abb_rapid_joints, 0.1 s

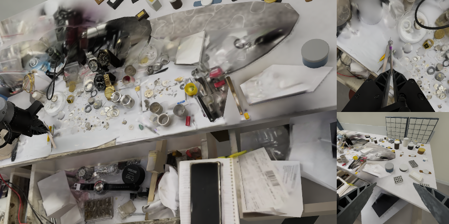R joints -14 23 -21 -111 69 1 18, 343 -408 164, 74 29 -61, 37 -93 0, 82. L joints 36 -33 -26 -60 -147 47 66, 448 446 51, 4 3 -100, 65 -76 0, 4. Camera 90 -226 706, 42 35 -84, -5 -91 -41
T_ROB_R: MoveAbsJ [-14.5,22.9,-21.2,-111.1,69.3,1.2,18.0], vmax, fine, tool0;
T_ROB_R: g_MoveTo 82.2;
T_ROB_L: MoveAbsJ [35.9,-32.6,-25.6,-60.1,-147.0,46.7,66.3], vmax, fine, tool0;
T_ROB_L: g_MoveTo 3.6;

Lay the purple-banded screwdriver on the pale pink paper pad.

T_ROB_L: MoveAbsJ [35.7,-32.4,-25.6,-61.2,-147.0,47.5,66.7], vmax, fine, tool0;
T_ROB_L: g_MoveTo 0.0;
